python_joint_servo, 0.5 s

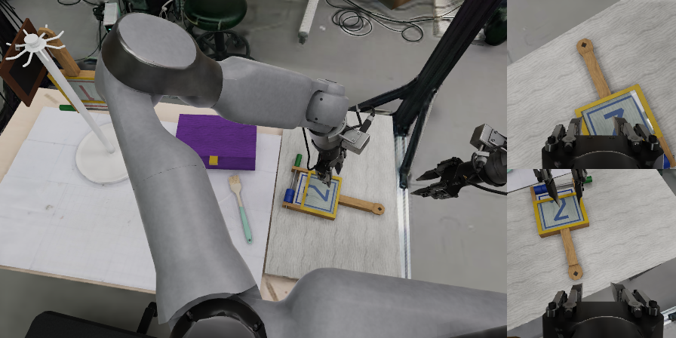R joints 72 38 -130 116 77 -23 -20, 406 -175 130, 15 37 -91, 93 -38 0, 41. L joints 138 62 -84 -99 -40 19 42, 425 20 73, -3 -27 -96, -87 48 -11, 45. Camera 6 173 872, 46 7 -88, 15 -99 0
right.servo_j([1.263, 0.660, -2.267, 2.021, 1.342, -0.399, -0.349])
right.gripper.move(0.041)
left.servo_j([2.403, 1.074, -1.463, -1.726, -0.695, 0.328, 0.727])
left.gripper.move(0.045)

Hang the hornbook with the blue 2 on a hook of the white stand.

right.servo_j([1.283, 0.691, -2.301, 2.025, 1.367, -0.367, -0.342])
right.gripper.move(0.042)
left.servo_j([2.448, 1.043, -1.496, -1.784, -0.947, 0.489, 0.556])
